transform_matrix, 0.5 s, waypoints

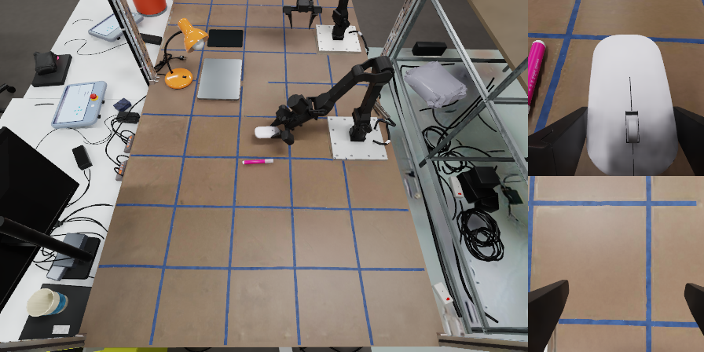R 262 -155 216, -1 37 -93, 100 -2 -2, 83. L 395 393 73, 77 5 -64, 6 -100 0, 54. Camera 447 1143 1029, -1 -48 -88, -100 -1 2
right matrix: 0.026 1.000 -0.012 0.262 0.929 -0.019 0.369 -0.155 0.368 -0.021 -0.929 0.216; gripper: 0.083
left matrix: 0.636 0.059 0.769 0.395 0.036 -0.998 0.047 0.393 0.771 -0.002 -0.637 0.073; gripper: 0.054

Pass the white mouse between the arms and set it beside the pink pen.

right matrix: 0.026 1.000 -0.012 0.262 0.929 -0.020 0.369 -0.155 0.368 -0.021 -0.929 0.216; gripper: 0.085
left matrix: 0.639 0.049 0.768 0.395 0.034 -0.999 0.035 0.394 0.769 0.004 -0.640 0.020; gripper: 0.014
